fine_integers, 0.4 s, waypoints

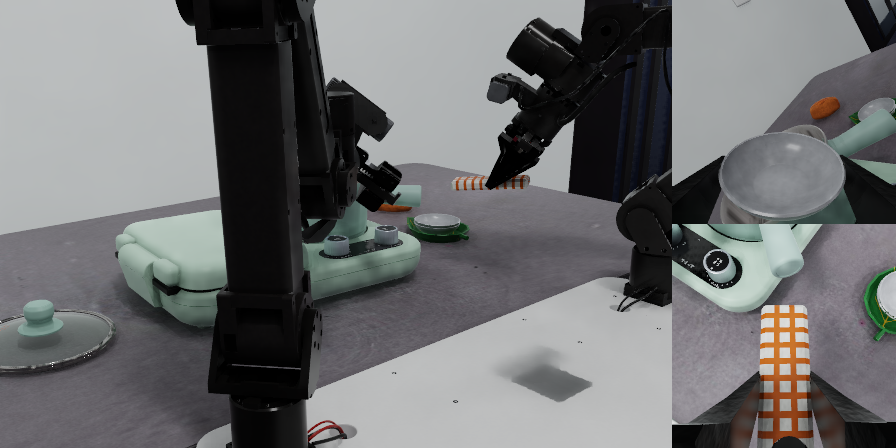R 194 -211 143, 48 27 -83, 51 -86 1, 33. L 285 -10 193, 70 -72 -1, -59 -56 -57, 77. Camera -440 593 361, 75 -61 -27, -63 -78 0
19413,-21133,14298,-27788,-7609,-8428,3345,28456,-1003,19288,16321,-13924,21074,7749

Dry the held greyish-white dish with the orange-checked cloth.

20358,-23875,8855,-28387,-4971,-9882,2141,28462,-993,19227,17380,-9476,18563,6514
